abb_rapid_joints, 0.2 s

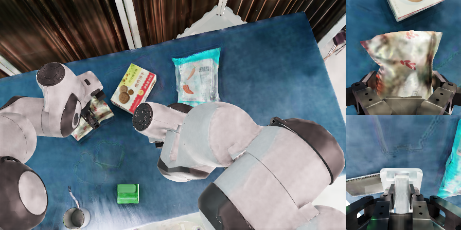R joints 28 45 -3 -120 -38 141 -70, 446 -117 103, -7 -50 -86, 100 -10 -2, 19. L joints 16 56 -16 -104 25 152 2, 588 224 79, -7 -5 -100, -90 -43 9, 80. Camera 252 17 1245, 23 -5 -97, -21 -98 0
T_ROB_R: MoveAbsJ [27.8,45.2,-2.8,-119.6,-38.1,140.7,-69.6], vmax, fine, tool0;
T_ROB_R: g_MoveTo 19.2;
T_ROB_L: MoveAbsJ [16.2,56.2,-16.3,-104.1,25.1,152.4,2.4], vmax, fine, tool0;
T_ROB_L: g_MoveTo 80.1;

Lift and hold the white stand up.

T_ROB_R: MoveAbsJ [24.9,44.1,-3.1,-120.7,-33.3,140.0,-66.2], vmax, fine, tool0;
T_ROB_R: g_MoveTo 0.1;
T_ROB_L: MoveAbsJ [14.0,53.0,-17.4,-105.5,23.9,150.5,-0.2], vmax, fine, tool0;
T_ROB_L: g_MoveTo 80.0;
